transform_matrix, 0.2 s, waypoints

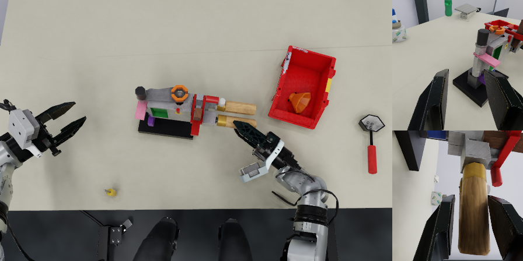R 350 -79 94, 53 84 8, -15 0 99, 32. L 324 244 182, 68 -72 -12, -72 -69 0, 34. Camera 137 -6 823, 26 2 -97, 8 -100 0
right matrix: -0.834 -0.147 0.531 0.350 0.538 -0.005 0.843 -0.079 -0.121 0.989 0.083 0.094; gripper: 0.032
left matrix: 0.082 -0.724 0.685 0.324 -0.086 -0.690 -0.719 0.244 0.993 0.000 -0.119 0.182; gripper: 0.034

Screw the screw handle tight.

right matrix: -0.812 -0.270 0.517 0.353 0.537 -0.002 0.843 -0.072 -0.227 0.963 0.146 0.096
left gripper: 0.035
